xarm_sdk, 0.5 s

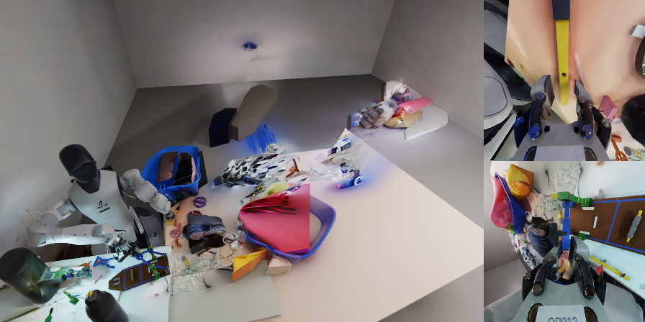R 477 109 253, 45 53 -72, -13 -75 -64, 11. L 122 411 17, -19 20 -96, 72 70 0, 39. Camera 1532 217 1658, -66 42 -62, 53 85 0
right.set_servo_cartesian([476.8, 109.0, 252.6, -138.0, -15.6, -23.6])
right.set_gripper_position(72)
left.set_servo_cartesian([122.5, 410.8, 17.1, -180.0, -15.9, 134.1])
left.set_gripper_position(261)

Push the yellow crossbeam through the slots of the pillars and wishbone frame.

right.set_servo_cartesian([476.8, 109.0, 252.8, -138.0, -15.6, -23.6])
right.set_gripper_position(0)
left.set_servo_cartesian([121.4, 412.5, 12.3, -179.9, -16.1, 134.0])
left.set_gripper_position(0)
